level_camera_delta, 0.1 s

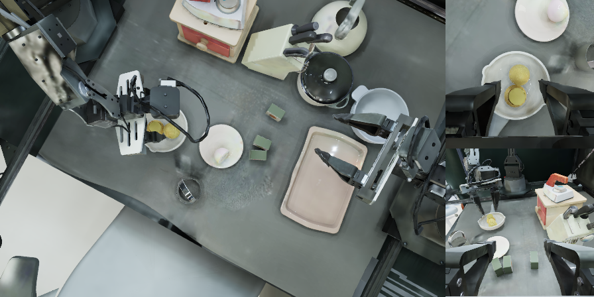R 187 530 46, -82 35 46, 51 9 85, 60. L -128 645 81, 41 91 -9, 7 -13 -99, 47. Camera 725, 0 100 5, 100 0 0

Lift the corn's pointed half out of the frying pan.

L501508499500501501500
